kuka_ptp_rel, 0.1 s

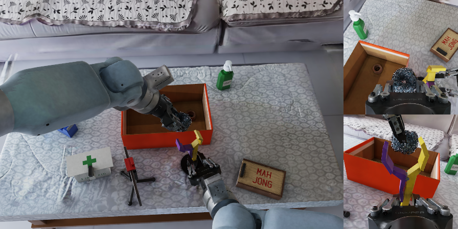R joints -10 40 -63 117 68 -7 57, 505 -88 96, 84 21 -50, 32 -94 14, 25. L joints -57 -74 106 -81 -100 24 23, 568 -50 190, 16 -46 -87, -95 -32 0, 44. Camera 116 -3 967, 52 -2 -85, -5 -100 0

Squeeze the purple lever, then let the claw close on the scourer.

R: PTP_REL {A1 -0.01, A2 0.05, A3 0.00, A4 -0.03, A5 -0.01, A6 0.00, A7 0.02}
R: GRIP(0.0)
L: PTP_REL {A1 -0.39, A2 0.28, A3 -0.23, A4 -1.62, A5 -0.55, A6 0.12, A7 -1.24}
L: GRIP(0.0)
